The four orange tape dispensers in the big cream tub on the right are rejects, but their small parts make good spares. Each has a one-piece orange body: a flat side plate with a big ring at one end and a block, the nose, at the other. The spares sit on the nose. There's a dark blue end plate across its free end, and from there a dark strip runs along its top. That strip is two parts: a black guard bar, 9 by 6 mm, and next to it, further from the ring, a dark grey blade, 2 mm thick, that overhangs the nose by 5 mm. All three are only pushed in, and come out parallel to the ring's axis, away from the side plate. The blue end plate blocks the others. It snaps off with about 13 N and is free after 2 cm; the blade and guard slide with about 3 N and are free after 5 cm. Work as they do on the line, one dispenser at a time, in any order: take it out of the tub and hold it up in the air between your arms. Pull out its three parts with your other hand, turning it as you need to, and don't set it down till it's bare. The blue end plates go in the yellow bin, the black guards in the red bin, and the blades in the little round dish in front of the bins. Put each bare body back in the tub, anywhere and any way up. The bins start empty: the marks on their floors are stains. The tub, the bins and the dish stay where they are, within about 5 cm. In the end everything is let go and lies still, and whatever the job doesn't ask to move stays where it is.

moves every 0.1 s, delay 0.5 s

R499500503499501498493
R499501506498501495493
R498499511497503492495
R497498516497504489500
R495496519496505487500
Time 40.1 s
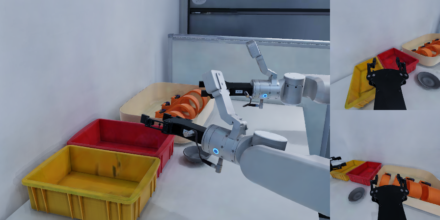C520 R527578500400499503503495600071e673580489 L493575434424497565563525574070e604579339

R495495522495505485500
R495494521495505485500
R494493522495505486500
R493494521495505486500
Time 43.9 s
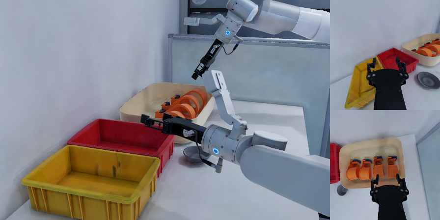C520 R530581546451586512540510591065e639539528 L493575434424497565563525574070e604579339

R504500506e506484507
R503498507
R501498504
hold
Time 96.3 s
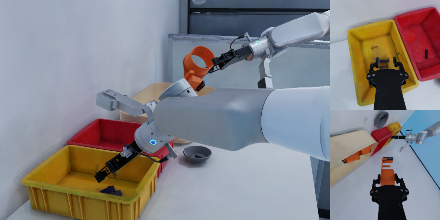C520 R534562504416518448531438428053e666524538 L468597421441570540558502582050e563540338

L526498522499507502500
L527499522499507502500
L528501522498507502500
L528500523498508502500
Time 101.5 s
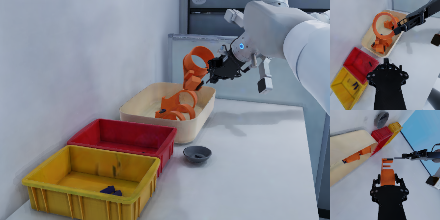C520 R534562504416518449531438428053e665524538 L530565475465565567594524525001e556531352

hold
L499508498
L498516496
L497528492499499499499
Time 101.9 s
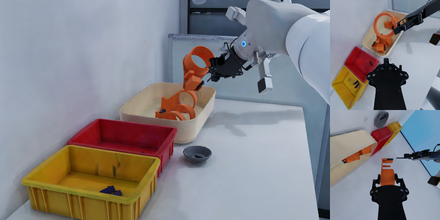C520 R534562504416518449531438428053e665524538 L531564473465565567594525525001e556529350

L496535489
L495538488499498499499
L495538488
L495538488499498499499
L495538487
L495537487499498499499
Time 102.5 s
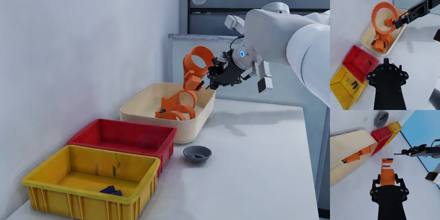C520 R534562504416518449531438428053e665524538 L529572471465565567594524525001e557531347

L494537486
L494537485499498498499
L493537483499498498499
L494530486
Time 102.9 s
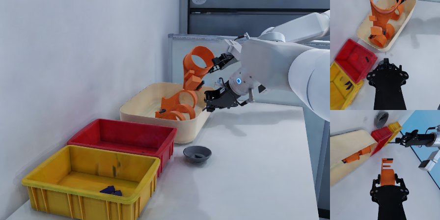C520 R534562504416518448531438428053e665524538 L527586467464565566593524527001e559536344

L495524488
L497517492
L497514492
L499509495499499500514
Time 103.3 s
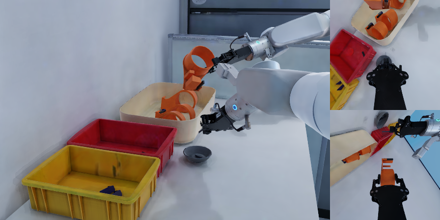C520 R534562504416518448531438428053e665524538 L525600462463566565593523529001e561539342

L499506497499499500511
L500502500500500500508
L501500501
L501497502499502502500
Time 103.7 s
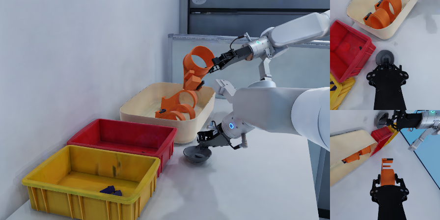C520 R534562504416518448531438428053e665524538 L523607459463566565593523530001e562541340

L501495503498504503500
L502489506496508507500
L502484508494510511500e495492505
L503481511494512512500e494489506
